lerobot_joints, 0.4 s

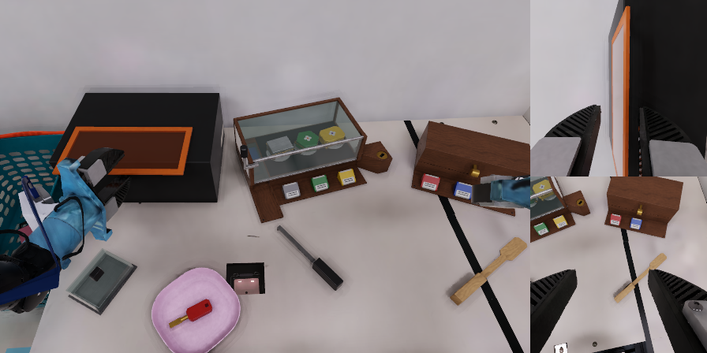R joints -14 51 -59 1 69 -2, 223 -334 386, 56 -11 -82, -18 -98 1, 79. L joints 10 91 -23 34 -58 -108, 400 250 287, 94 -29 -16, -17 1 -99, 41. Camera -15 15 752, 63 -4 -77, -6 -100 0
{"right_j1.pos": -14.3, "right_j2.pos": 50.7, "right_j3.pos": -59.1, "right_j4.pos": 1.0, "right_j5.pos": 68.7, "right_j6.pos": -2.1, "right_grip.pos": 83, "left_j1.pos": 10.1, "left_j2.pos": 91.4, "left_j3.pos": -23.1, "left_j4.pos": 33.8, "left_j5.pos": -57.8, "left_j6.pos": -107.8, "left_grip.pos": 43}

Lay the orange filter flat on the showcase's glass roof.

{"right_j1.pos": -13.8, "right_j2.pos": 51.0, "right_j3.pos": -59.0, "right_j4.pos": 0.7, "right_j5.pos": 67.0, "right_j6.pos": -1.9, "right_grip.pos": 83, "left_j1.pos": 10.0, "left_j2.pos": 92.6, "left_j3.pos": -23.0, "left_j4.pos": 32.8, "left_j5.pos": -58.3, "left_j6.pos": -106.7, "left_grip.pos": 42}
